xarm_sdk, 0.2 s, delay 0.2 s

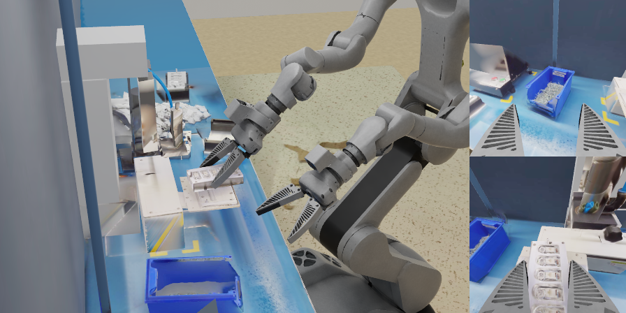R 539 -21 191, 72 -12 -68, -19 -98 -3, 81. L 511 243 186, 89 2 -46, 1 -100 -1, 119. Base. Camera 1258 1273 1143, -45 -73 -52, -85 52 0
right.set_servo_cartesian([538.8, -20.6, 190.8, -177.6, -46.8, -12.8])
right.set_gripper_position(577)
left.set_servo_cartesian([511.4, 243.4, 185.6, -178.2, -62.9, -0.9])
left.set_gripper_position(841)
base.move(0.0, 0.0, 0.0)

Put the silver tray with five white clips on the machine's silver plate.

right.set_servo_cartesian([539.5, -22.0, 183.6, -177.1, -46.8, -13.5])
right.set_gripper_position(437)
left.set_servo_cartesian([511.4, 243.4, 185.9, -178.2, -62.9, -0.9])
base.move(-0.2, -0.1, 0.0)
